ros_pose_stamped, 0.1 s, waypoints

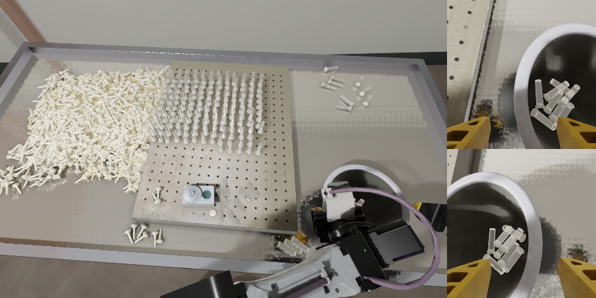R 233 -480 123, 65 28 -70, 0 -93 -37, 49. L 236 -253 117, 65 -23 -73, -1 -96 29, 50. Camera 103 18 701, 47 -2 -88, -4 -100 0
right_pose: {position: {x: 0.2328, y: -0.4802, z: 0.1229}, orientation: {x: -0.920, y: 0.066, z: -0.343, w: 0.179}}
right_gripper: {position: 0.0490}
left_pose: {position: {x: 0.2359, y: -0.2532, z: 0.1166}, orientation: {x: 0.928, y: 0.046, z: 0.343, w: 0.139}}
left_gripper: {position: 0.0496}

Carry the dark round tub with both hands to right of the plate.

right_pose: {position: {x: 0.2332, y: -0.4845, z: 0.1324}, orientation: {x: -0.921, y: 0.059, z: -0.347, w: 0.166}}
right_gripper: {position: 0.0504}
left_pose: {position: {x: 0.2351, y: -0.2519, z: 0.1333}, orientation: {x: 0.924, y: 0.053, z: 0.345, w: 0.152}}
left_gripper: {position: 0.0504}
